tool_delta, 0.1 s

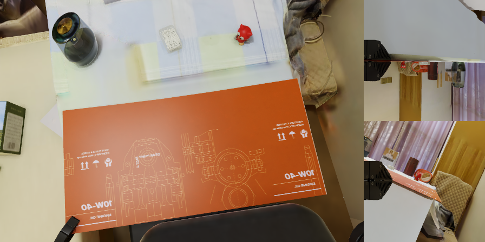R 310 771 -133, -16 0 99, 40 91 7, 0. L -312 772 -138, 49 0 87, 0 -100 0, 2. Camera 774, 0 98 20, 100 0 0

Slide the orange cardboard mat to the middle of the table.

R501501499499500500500 L501500499500500500498
